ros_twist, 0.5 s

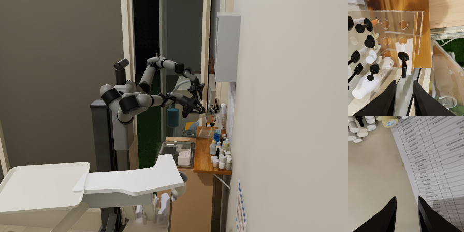R 476 -126 250, 88 -28 -38, 42 83 36, 26. L 455 151 234, 29 -5 -96, -94 15 -29, 21. Camera 487 -1752 810, -10 93 -34, 99 10 0

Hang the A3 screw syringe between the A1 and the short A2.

right_twist: {linear: {x: 0.000, y: 0.000, z: 0.000}, angular: {x: 0.00, y: 0.00, z: 0.00}}
right_gripper: {position: 0.026}
left_twist: {linear: {x: 0.006, y: 0.000, z: -0.019}, angular: {x: 0.00, y: 0.00, z: 0.00}}
left_gripper: {position: 0.021}
